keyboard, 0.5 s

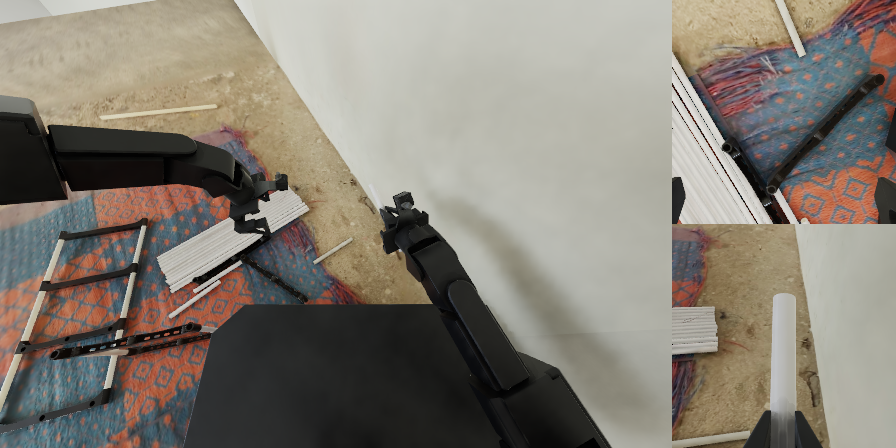R 116 425 275, -32 37 87, 91 -15 40, 11. L -180 460 290, 25 97 4, 18 -1 -98, 99. Base. Camera 771, 0 87 49, 100 0 0

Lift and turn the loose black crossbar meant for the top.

R> x11 L> x1 B 3 -13 -2.9
